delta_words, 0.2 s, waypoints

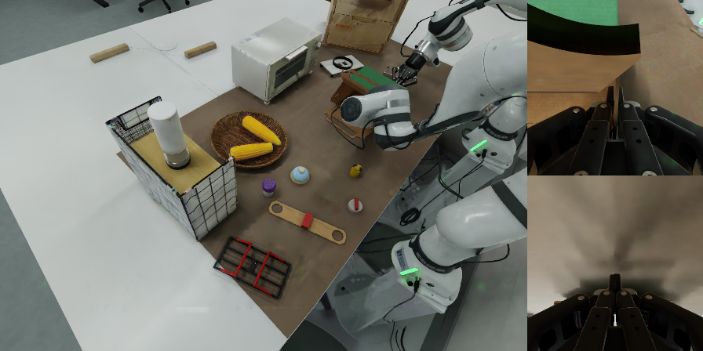R 642 686 996, -52 74 -44, 64 0 -77, 1. L 505 650 743, 66 55 52, 64 -4 -77, 4. Camera 716, 5 82 57, 100 -6 0

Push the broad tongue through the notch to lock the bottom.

R left 33 up 4 near 26 tipaway 0 close 1 L left 1 down 5 near 3 tipright 1 close 4
